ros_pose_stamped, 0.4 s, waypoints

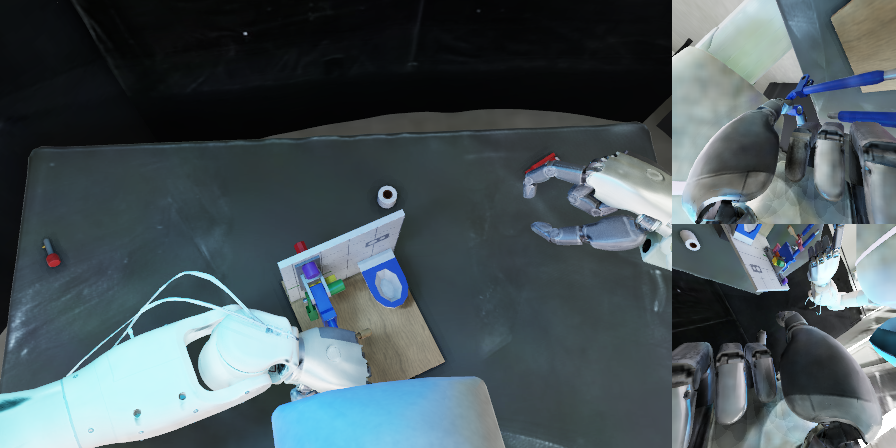R 424 -214 340, 3 78 -63, -97 -14 -21, 31, tips -43 -76 199, -39 -113 197, -20 -77 98, -1 -80 91, 17 -86 81. L 199 13 162, -44 -23 -86, 41 -91 3, 13, tips -41 87 192, -42 108 192, -20 75 101, 1 78 94, 18 84 83. Camera 176 51 1037, 33 -2 -94, -6 -100 0
right_pose: {position: {x: 0.4242, y: -0.2138, z: 0.3402}, orientation: {x: -0.710, y: 0.557, z: 0.253, w: 0.348}}
right_gripper: {position: 0.0311}
right_thumb: {thumb_x: -0.0430, thumb_y: -0.0756, thumb_z: 0.1988}
right_index: {index_x: -0.0390, index_y: -0.1125, index_z: 0.1974}
right_middle: {middle_x: -0.0203, middle_y: -0.0771, middle_z: 0.0980}
right_ring: {ring_x: -0.0007, ring_y: -0.0801, ring_z: 0.0912}
right_little: {little_x: 0.0169, little_y: -0.0863, little_z: 0.0809}
left_pose: {position: {x: 0.1994, y: 0.0130, z: 0.1618}, orientation: {x: 0.945, y: 0.199, z: -0.250, w: 0.071}}
left_gripper: {position: 0.0125}
left_thumb: {thumb_x: -0.0414, thumb_y: 0.0874, thumb_z: 0.1917}
left_index: {index_x: -0.0416, index_y: 0.1080, index_z: 0.1924}
left_middle: {middle_x: -0.0203, middle_y: 0.0753, middle_z: 0.1007}
left_ring: {ring_x: 0.0006, ring_y: 0.0776, ring_z: 0.0945}
left_little: {little_x: 0.0183, little_y: 0.0837, little_z: 0.0826}

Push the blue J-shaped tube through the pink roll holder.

right_pose: {position: {x: 0.4242, y: -0.2138, z: 0.3402}, orientation: {x: -0.710, y: 0.558, z: 0.253, w: 0.348}}
right_gripper: {position: 0.0333}
right_thumb: {thumb_x: -0.0428, thumb_y: -0.0759, thumb_z: 0.1987}
right_index: {index_x: -0.0388, index_y: -0.1120, index_z: 0.1972}
right_middle: {middle_x: -0.0203, middle_y: -0.0769, middle_z: 0.0982}
right_ring: {ring_x: -0.0006, ring_y: -0.0800, ring_z: 0.0913}
left_pose: {position: {x: 0.2160, y: 0.0182, z: 0.1624}, orientation: {x: 0.945, y: 0.198, z: -0.250, w: 0.072}}
left_gripper: {position: 0.0000}
left_ring: {ring_x: 0.0005, ring_y: 0.0777, ring_z: 0.0943}
